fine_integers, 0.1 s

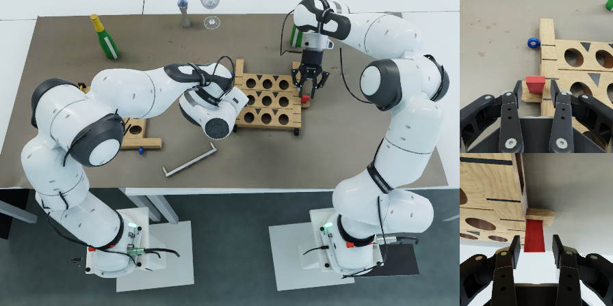R 470 -289 52, -73 10 -67, -6 -99 -8, 43. L 472 -5 51, 74 -10 -67, -7 -99 7, 43. Camera -228 -16 1160, 39 1 -92, -1 -100 -2
46990,-28914,5235,-27882,407,12211,4336,47155,-521,5149,27846,-581,12294,4335

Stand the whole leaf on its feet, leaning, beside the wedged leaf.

46907,-28754,5564,-27807,451,12209,4347,46962,-319,5347,27818,-609,12376,4347
